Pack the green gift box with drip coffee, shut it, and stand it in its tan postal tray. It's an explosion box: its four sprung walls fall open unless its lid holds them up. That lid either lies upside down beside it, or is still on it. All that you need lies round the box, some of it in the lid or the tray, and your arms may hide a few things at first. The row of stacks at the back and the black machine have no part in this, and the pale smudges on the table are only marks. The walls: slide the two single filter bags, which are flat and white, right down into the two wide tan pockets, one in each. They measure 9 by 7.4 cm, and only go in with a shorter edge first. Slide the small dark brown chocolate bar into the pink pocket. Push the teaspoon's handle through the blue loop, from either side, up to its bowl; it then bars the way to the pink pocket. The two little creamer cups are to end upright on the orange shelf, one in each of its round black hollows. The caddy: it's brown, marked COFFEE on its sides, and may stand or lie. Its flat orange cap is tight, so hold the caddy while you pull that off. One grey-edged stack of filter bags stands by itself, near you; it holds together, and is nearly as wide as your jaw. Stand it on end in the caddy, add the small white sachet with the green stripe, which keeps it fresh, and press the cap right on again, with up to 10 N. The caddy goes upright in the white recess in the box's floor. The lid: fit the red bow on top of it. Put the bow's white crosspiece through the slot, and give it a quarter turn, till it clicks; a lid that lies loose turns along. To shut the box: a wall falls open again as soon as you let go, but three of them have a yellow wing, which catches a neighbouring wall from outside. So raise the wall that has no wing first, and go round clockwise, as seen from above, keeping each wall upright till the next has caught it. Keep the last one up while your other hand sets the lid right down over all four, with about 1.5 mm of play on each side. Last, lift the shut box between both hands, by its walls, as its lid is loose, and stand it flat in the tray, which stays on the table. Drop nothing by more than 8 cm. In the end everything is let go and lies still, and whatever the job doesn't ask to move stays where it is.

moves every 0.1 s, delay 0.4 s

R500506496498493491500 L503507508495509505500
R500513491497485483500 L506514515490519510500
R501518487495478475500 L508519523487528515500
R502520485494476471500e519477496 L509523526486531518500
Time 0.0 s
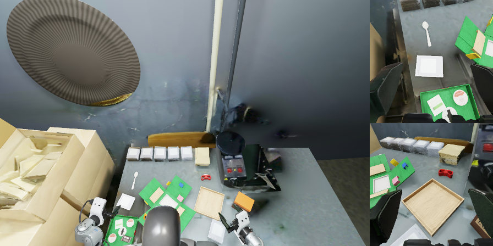C548 R552722314454529584589510546082e548719241 L413723320524560576596498471082e414720260

R504520484493474469500e521472496 L508524526487532520500e484466522
R504519484493473469500 L507525525487532522500e487464525
R508518486495473470500 L507524522488531522500
R511518486494474469500 L506525520489529522500
R516519486494474468500e517472505 L502529512488529524500
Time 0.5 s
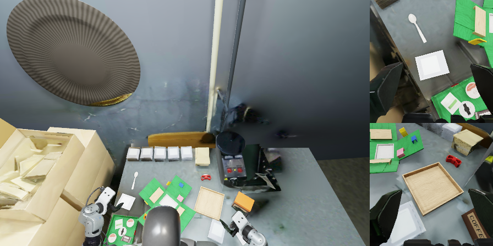C548 R552729309446554564569486571082e553714240 L416730330532578553577511437082e410712267

R520520487493474468500e517469505 L499531508488530526500
R524521489494473469500 L498532502488533525500
R528521492495474470500 L499531499487534522500e507497521
R535525492494474469500 L498527495489533518500e505495515
R541527493494474468500e511482515 L499524493490531513500
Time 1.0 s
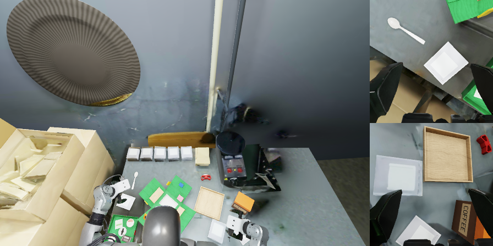C548 R556737303458584535523473593082e560704242 L420739339521594527534519408082e409703280

R544528495494476470500e510484517 L500520492492526509500
R545529495494477473500 L501514496495522506500
R541526497496482478500 L500514499498515503500
R538523496495485481500 L501516502500509501500
R529522497496490486500 L500510504501504501500
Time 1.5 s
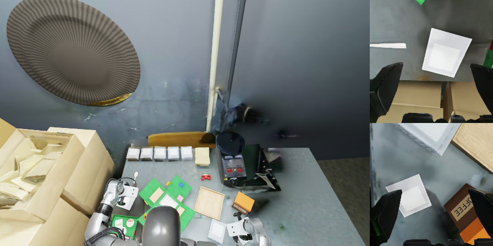C548 R571748299491598516473483595082e565698248 L421752336504600505484506402082e412703287

R521522498497494490500 L499503503e500494503
R512514498498497495500 L499498504e499492502
R507506497499499497500 L501496503
R504501499 L502497503
R504498502 L501495505
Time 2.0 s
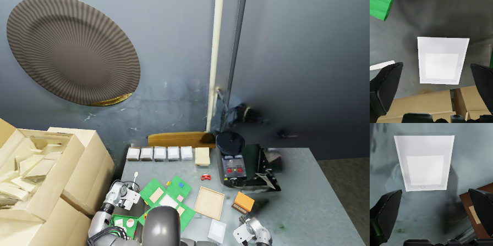C548 R584759299512599511450497586082e567698253 L420759335500600501469501405082e413705288

R503498501 L500495505
R503498501 L500495505
R503498502 L500494505
R503498502 L500494505
R503498501 L500494505
